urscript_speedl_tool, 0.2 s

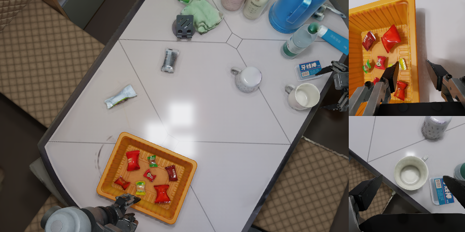R 459 984 210, -46 89 -5, -10 0 100, 100. L -93 1041 -136, 39 92 7, -36 22 -91, 46. Camera 1110, 2 99 13, 100 -2 0

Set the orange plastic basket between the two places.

speedl(in_tool([0.000, 0.000, 0.000, 0.00, 0.00, 0.00]), a=5) # right
rq_move(0) # right
speedl(in_tool([-0.009, -0.003, 0.057, 0.00, 0.00, 0.01]), a=5) # left
rq_move(150) # left
